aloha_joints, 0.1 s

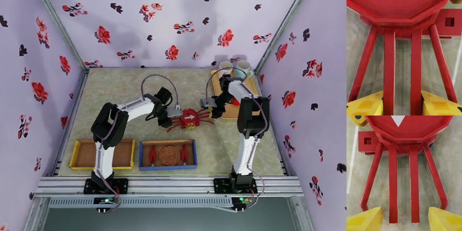R joints 3 120 91 -65 -24 -98, 378 -214 53, -8 41 -91, 98 18 0, 44. L joints -35 117 82 -38 16 41, 334 10 29, 6 -39 -92, -98 -19 2, 29. Camera -174 2 949, 51 -1 -86, -1 -100 1
[-0.617, 2.048, 1.429, -0.658, 0.285, 0.712, 0.31, 0.056, 2.092, 1.595, -1.132, -0.425, -1.706, 0.48]

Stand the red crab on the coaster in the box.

[-0.613, 2.050, 1.427, -0.635, 0.283, 0.707, 0.20, 0.073, 2.123, 1.564, -1.076, -0.427, -1.697, 0.47]
